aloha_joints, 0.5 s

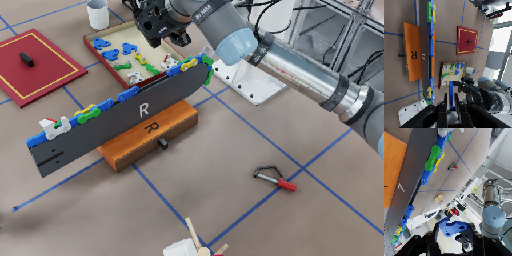R joints 31 -69 108 -19 99 -113, 418 -32 340, 33 88 -35, -53 48 70, 67. L joints -48 -136 -98 -114 -150 -85, 434 -2 364, -23 -60 -77, 7 -79 60, 20. Camera 936 621 904, -47 -46 -75, -75 66 7
[-0.842, -2.381, -1.713, -1.993, -2.612, -1.481, 0.23, 0.542, -1.200, 1.884, -0.323, 1.730, -1.976, 0.77]

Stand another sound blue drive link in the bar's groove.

[-0.830, -2.382, -1.700, -2.019, -2.601, -1.494, 0.23, 0.542, -1.200, 1.884, -0.323, 1.730, -1.976, 0.31]
